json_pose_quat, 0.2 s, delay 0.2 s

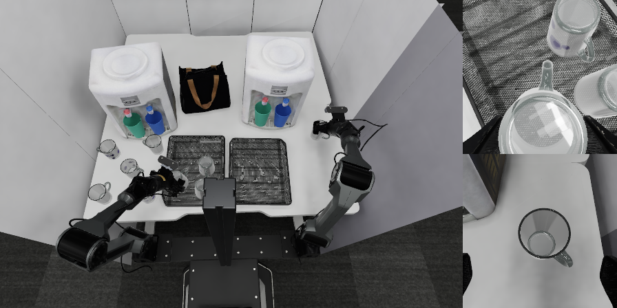R 455 -443 172, 64 -4 -77, -5 -100 1, 99. L 236 198 139, 45 -26 -85, -51 -86 0, 61. Camera -162 -4 1091, 47 -2 -88, -3 -100 1
{"right": {"position": [0.455, -0.443, 0.172], "rotation": [0.015, 0.941, -0.020, 0.339], "gripper": 0.099}, "left": {"position": [0.236, 0.198, 0.139], "rotation": [0.071, 0.929, -0.252, 0.261], "gripper": 0.061}}

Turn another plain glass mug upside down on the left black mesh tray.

{"right": {"position": [0.498, -0.463, 0.121], "rotation": [-0.047, 0.931, 0.130, 0.337], "gripper": 0.100}, "left": {"position": [0.226, 0.196, 0.099], "rotation": [0.073, 0.924, -0.317, 0.201], "gripper": 0.020}}
